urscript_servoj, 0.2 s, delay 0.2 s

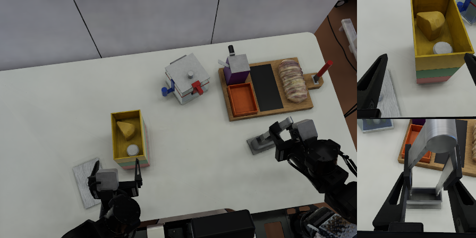R joints 26 64 -32 -5 -11 8, 262 -240 165, 85 19 -49, 21 -98 -1, 46. L joints -62 68 -36 4 52 -28, 226 200 179, 91 -7 -40, -8 -100 -2, 97. Camera 71 65 922, 32 -5 -95, -15 -99 0
servoj([0.4558, 1.1231, -0.5519, -0.0818, -0.1947, 0.1323]) # right
rq_move(135) # right
servoj([-1.0777, 1.1845, -0.6334, 0.0774, 0.9134, -0.4942]) # left
rq_move(2) # left

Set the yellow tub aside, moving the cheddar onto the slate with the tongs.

rq_move(141) # right
servoj([-1.1183, 1.2780, -0.6473, -0.0111, 0.9985, -0.5307]) # left
rq_move(0) # left
